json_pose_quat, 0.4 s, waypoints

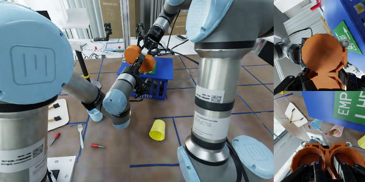R 463 -73 307, -61 57 -55, -30 -81 -50, 32. L 445 -65 306, 94 -33 -3, 14 48 -87, 60. Camera -144 -25 651, 73 -3 -68, -6 -100 -2
{"right": {"position": [0.463, -0.073, 0.307], "rotation": [0.304, -0.880, 0.048, 0.361], "gripper": 0.032}, "left": {"position": [0.445, -0.065, 0.306], "rotation": [0.535, -0.248, 0.674, -0.445], "gripper": 0.060}}

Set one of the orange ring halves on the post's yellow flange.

{"right": {"position": [0.458, -0.071, 0.307], "rotation": [0.304, -0.881, 0.047, 0.360]}, "left": {"gripper": 0.020}}
